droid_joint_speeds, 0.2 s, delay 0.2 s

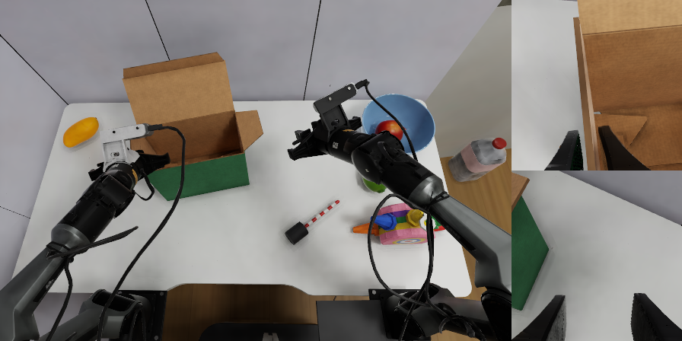R joints 30 83 -62 -2 25 4, 362 -98 259, 63 37 -68, 48 -88 -4, 39. L joints -16 69 -41 41 31 -58, 327 293 221, 69 15 -71, 22 -97 1, 13. Camera 1 -3 862, 41 3 -91, 0 -100 -4

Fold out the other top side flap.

[-0.30, -0.02, 0.08, 0.15, 0.05, -0.13, 0.60, 0.26, -0.02, -0.08, -0.72, -0.02, 0.71, 0.88]
